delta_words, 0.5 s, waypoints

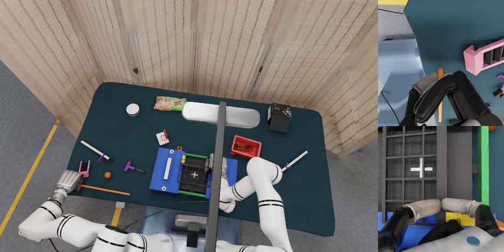R 107 1121 353, -39 92 -3, 16 10 98, 0, tips 15 98 106, 5 108 145, -8 77 94, -25 82 78, -43 75 77. L -519 1168 276, 32 95 -4, 16 -1 99, 7, tips 15 97 109, 43 107 137, 34 76 79, 51 74 70, 61 80 51. Camera 1205, 2 89 46, 100 -2 0

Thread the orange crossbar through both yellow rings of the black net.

R right 1 close 1t500500500i500500500 L right 42 up 14 away 36 tipnear 1 tipright 3 close 7t500500500
